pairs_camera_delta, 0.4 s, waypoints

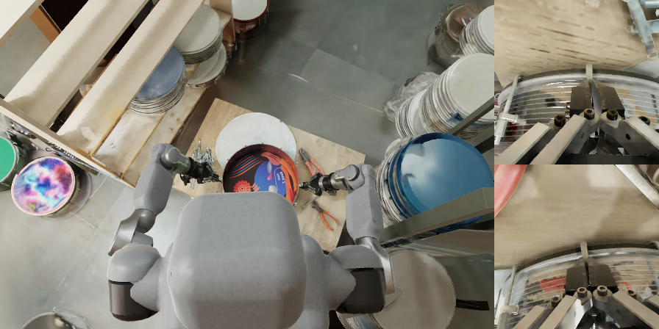R 220 95 1429, -59 17 79, -17 93 -32, 6. L -112 68 1442, 62 34 71, 14 -94 32, 6. Camera 1415, -2 -33 -95

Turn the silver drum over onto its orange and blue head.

R: position x=+0 y=-1 z=-2 rotation rx=+0.5 ry=-1.2 rz=-0.2 grip=+14 | L: position x=-1 y=-2 z=-2 rotation rx=+0.2 ry=+0.5 rz=-0.2 grip=+14
